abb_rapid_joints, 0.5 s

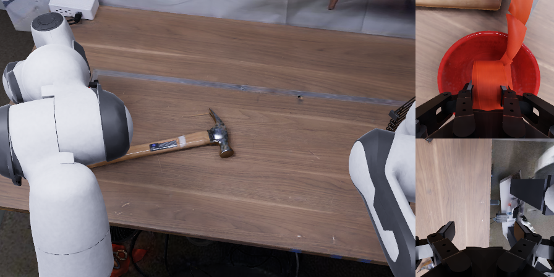R joints 0 -41 -1 -153 1 112 44, 327 -253 315, -1 2 -100, -100 0 1, 85. L joints 10 33 12 -107 -10 139 140, 596 480 80, 0 0 -100, -37 93 0, 31. Camera -139 32 1241, 50 7 -86, 13 -99 0
T_ROB_R: MoveAbsJ [-0.1,-41.1,-1.1,-153.5,0.6,111.9,44.1], vmax, fine, tool0;
T_ROB_R: g_MoveTo 84.9;
T_ROB_L: MoveAbsJ [10.2,32.8,11.8,-107.2,-9.8,139.1,140.5], vmax, fine, tool0;
T_ROB_L: g_MoveTo 31.4;

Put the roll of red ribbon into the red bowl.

T_ROB_L: MoveAbsJ [10.1,32.6,11.8,-107.7,-9.8,139.4,140.5], vmax, fine, tool0;
T_ROB_L: g_MoveTo 71.5;
